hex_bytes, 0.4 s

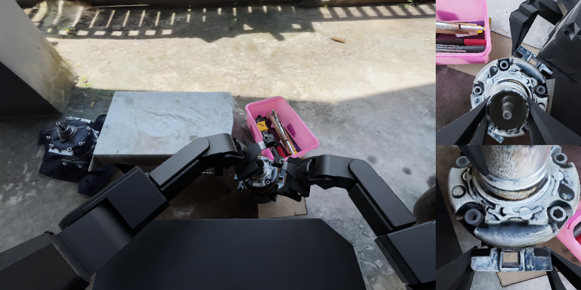R 205 608 210, -42 90 14, 34 1 94, 76. L 122 558 240, 63 78 5, 24 -13 -96, 42. Base. Camera 783, 0 87 50, 100 0 0

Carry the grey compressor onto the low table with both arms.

8367F779280B7F5810A5B8358117A47F57F07F6FE8800800800
